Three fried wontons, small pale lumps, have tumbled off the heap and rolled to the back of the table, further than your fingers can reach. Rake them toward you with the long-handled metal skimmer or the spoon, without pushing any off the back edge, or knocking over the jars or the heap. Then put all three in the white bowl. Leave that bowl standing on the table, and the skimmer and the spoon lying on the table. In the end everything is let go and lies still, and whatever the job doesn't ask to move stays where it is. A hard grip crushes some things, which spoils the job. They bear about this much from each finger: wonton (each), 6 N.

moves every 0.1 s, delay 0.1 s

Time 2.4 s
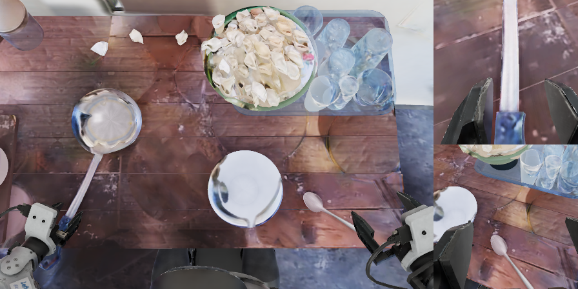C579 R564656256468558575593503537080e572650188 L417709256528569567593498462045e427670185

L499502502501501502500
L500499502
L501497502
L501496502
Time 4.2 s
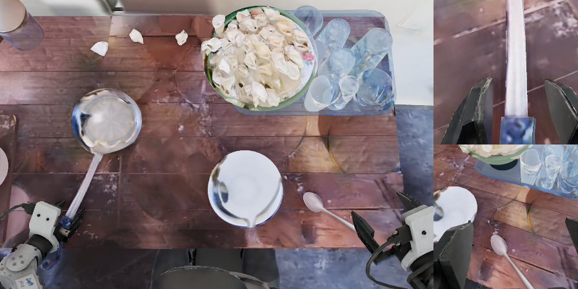C579 R564656256468558575593503537080e572650188 L416714257527569567593500462045e427673187

L502506500
L501504500
L501503500
L501503499499501500460
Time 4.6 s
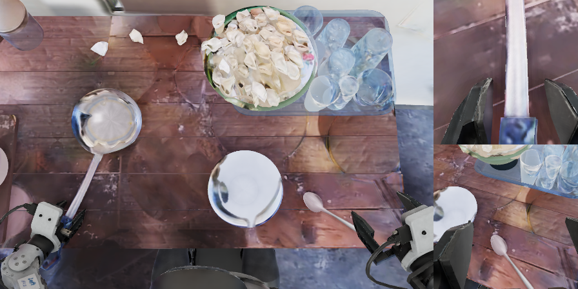C579 R564656256468558575593503537080e572650188 L416715257528568568592501462045e428673187

L501503499499501500460
L501502499499500499471
L501502499499500499476
L501502499499500499476
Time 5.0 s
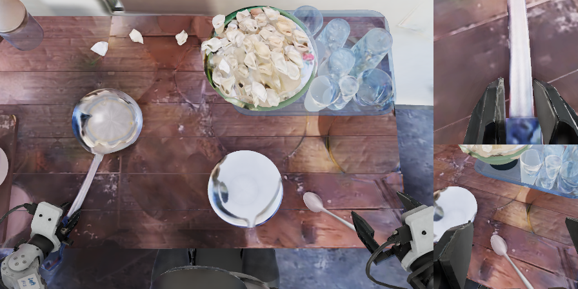C579 R564656256468558575593503537080e572650188 L416715257528568568592501461025e428673187

L501502499499500499476
L501497499
L500492499
L495482497500500500490
L490473498503501500490
L478460501510502505490
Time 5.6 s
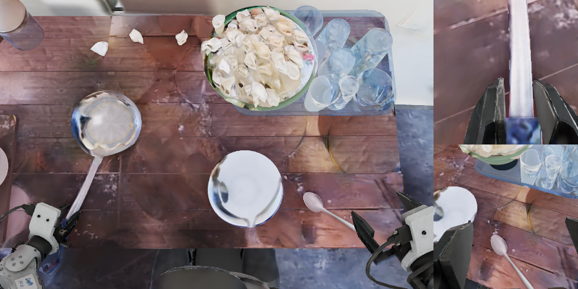C579 R564656256468558575593503537080e572650188 L415713255528571565593499462025e427671186

L470451502515504510490
L464451503517504515490
L465453505517504518490
L469458506517503520490
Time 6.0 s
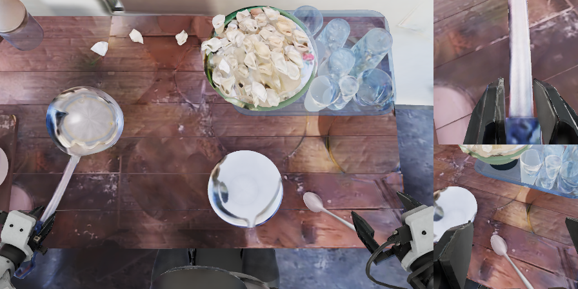C579 R564656256468558575593503537080e572650188 L404699255522563574590516460025e426669185

L472461507516503521490
L476463509516503522490
L478465510515502522490
L482466512515502523490
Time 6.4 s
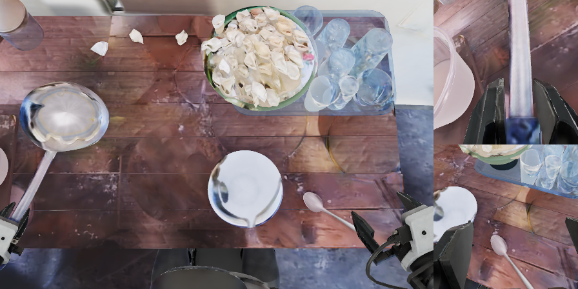C579 R564656256468558575593503537080e572650188 L396690257510555583582542462025e425669186

L484467513514502522490
L488468514514502523490
L490469515514502523490
L494470516514502523490
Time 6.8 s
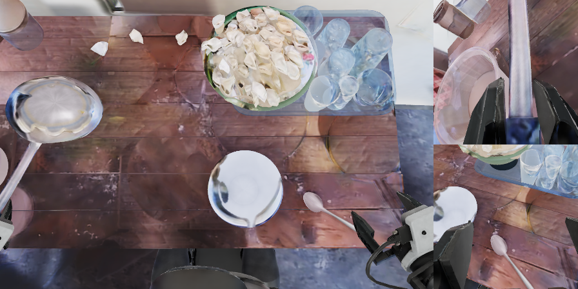C579 R564656256468558575593503537080e572650188 L391683261501546589570563467025e425670188

L496471517513502522490
L498472518513502523490
L501473519512502523490
L505473522512503523490
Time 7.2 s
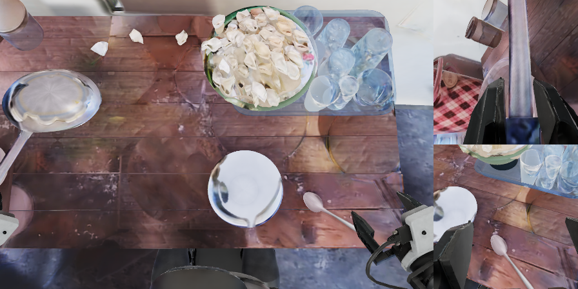C579 R564656256468558575593503537080e572650188 L389675267490532594549584477025e424672191

L507475523512504523490
L510475524512504523490
L512476524511504523490
L514477525511504523490
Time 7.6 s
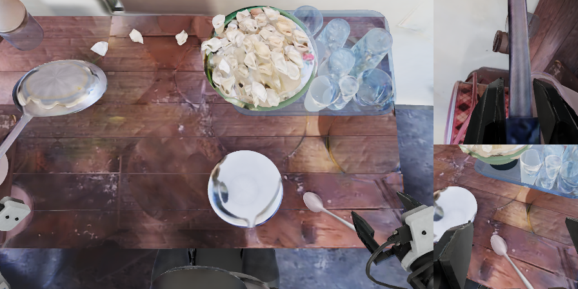C579 R564656256468558575593503537080e572650188 L390670275486519597526596485025e424674194

L516477527511504523490
L518478527510504523490
L520479528510504523490
L522480529510505523490
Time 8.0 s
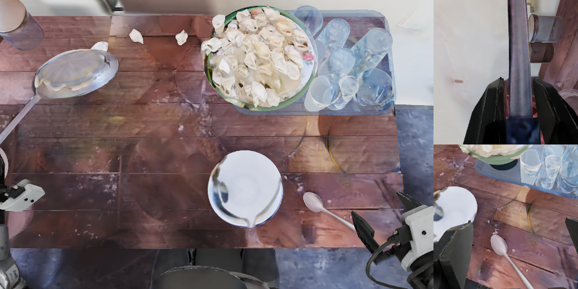C579 R564656256468558575593503537080e572650188 L395665283487507599502600493025e423675199

L523480530510505523490
L525481531509505523490
L527482532509505522490
L528484532508506522490
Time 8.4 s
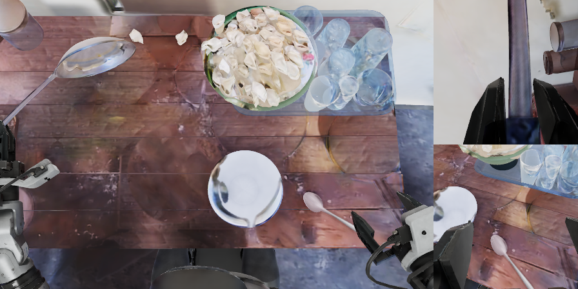C579 R564656256468558575593503537080e572650188 L402661294492495600476597503025e421676206

L529485532508506521490
L520488523506504515490
L521489523505504514490
L523487526506504515490
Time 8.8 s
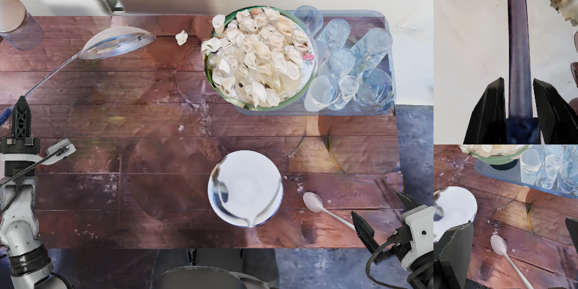C579 R564656256468558575593503537080e572650188 L411659304501489599456589510025e420675214

L523486525506504514490
L524489525505504514490
L526489527505505514490
L528487529505505514490
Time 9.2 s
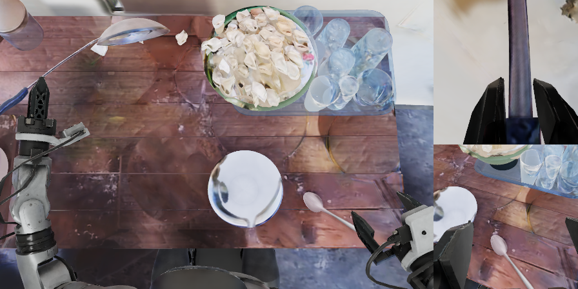C579 R564656256468558575593503537080e572650188 L419658314508487599443580516025e421674223

L527490529504504514490
L527492528503504513490
L525492527503504511490
L520492520503503508490
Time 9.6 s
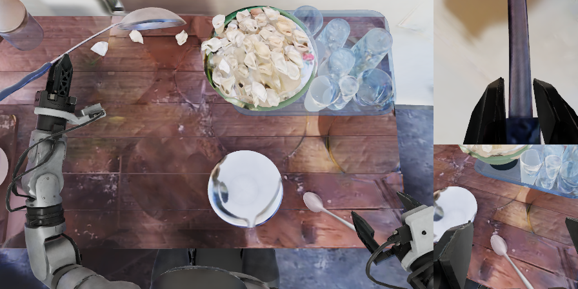C579 R564656256468558575593503537080e572650188 L429657324516487598432570520025e423672233

L516493517503502505490
L513491514503502503490
L511488514504501502490
L509487511504501502490
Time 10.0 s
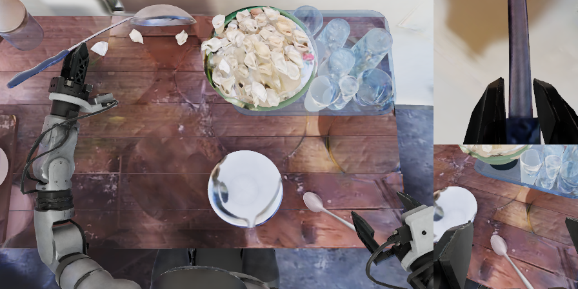C579 R564656256468558575593503537080e572650188 L434660331519490598428566521025e426672239

L509487509504501502490
L508485507504501501490
L508484507505501501490
L507483507505501500490
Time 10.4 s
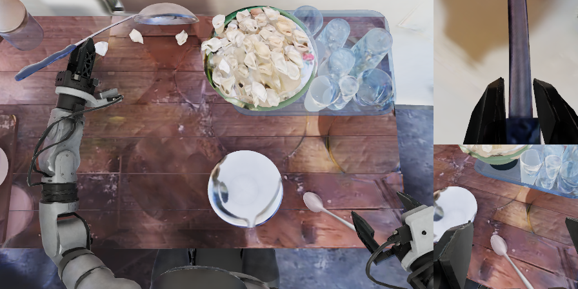C579 R564656256468558575593503537080e572650188 L437662333520492598426564520025e428671242

L507482506505501500490
L507482506505501500490
L506482504505501500490
L504481503505501500490
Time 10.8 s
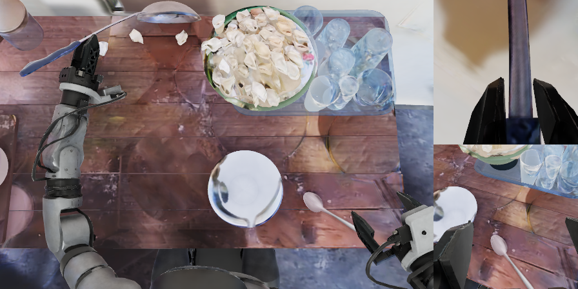C579 R564656256468558575593503537080e572650188 L438662335520493598425563520025e429671243

L504480501505501500490
L504480501505502499490
L504479501506502499490
L504479501506502499490
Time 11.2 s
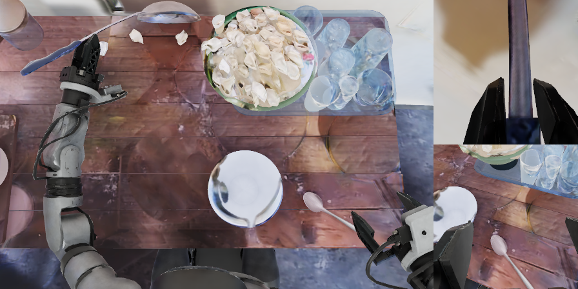C579 R564656256468558575593503537080e572650188 L438662336520492598425563520025e430671244

L502485500504501499490
L500491500
L500493500
L500495500
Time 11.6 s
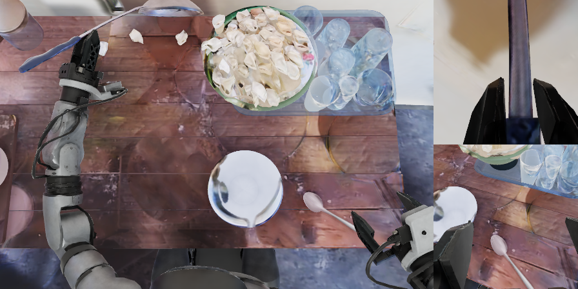C579 R564656256468558575593503537080e572650188 L439659336521489597425562523025e430670244

L500497500
hold
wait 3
L504497501499501502490
L507494501499501503490
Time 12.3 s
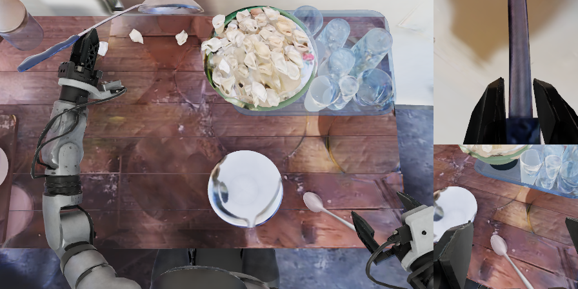C579 R564656256468558575593503537080e572650188 L439657336521488597426562524025e430670245

L507505501498502503490
L506520501498501502490
L502526501
L500527501
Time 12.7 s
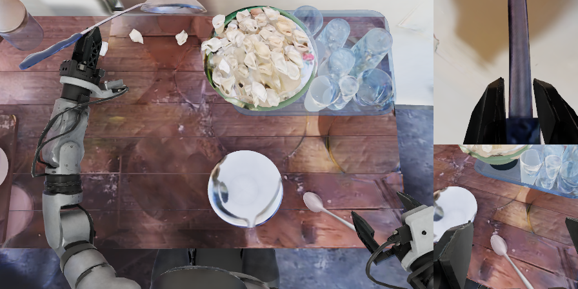C579 R564656256468558575593503537080e572650188 L441659336523489597425561525025e430670245

L499523499
L500519497
L498516493499502501490e494501492
L498512490e491500490
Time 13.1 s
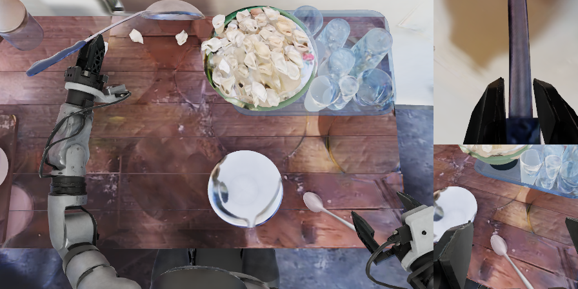C579 R564656256468558575593503537080e572650188 L440664336522489597424561524025e430672244

L498509485499503500490
L498507482500503500490
L495504478500504500490
L492501475501504500490
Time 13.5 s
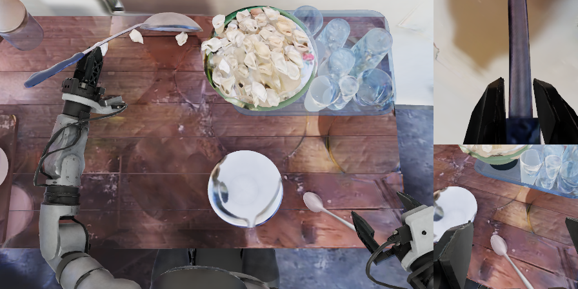C579 R564656256468558575593503537080e572650188 L438666329525489596425560527025e426672237

L490502471500505499490
L490502469500505499490
L489502468500505499490
L488502468500505499490
